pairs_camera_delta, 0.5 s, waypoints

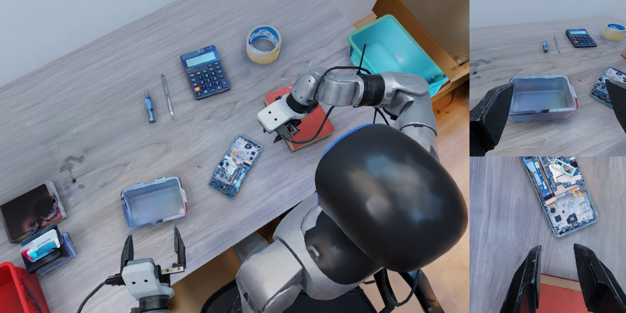R 86 -51 762, -40 55 73, -60 -76 25, 29. L -154 151 613, -14 -84 52, 99 -17 -1, 82. Camera 791, 0 -30 -95

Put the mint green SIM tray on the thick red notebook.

R: position x=-65 y=+32 z=-6 rotation rx=+9.4 ry=-5.2 rz=-38.0 grip=-1
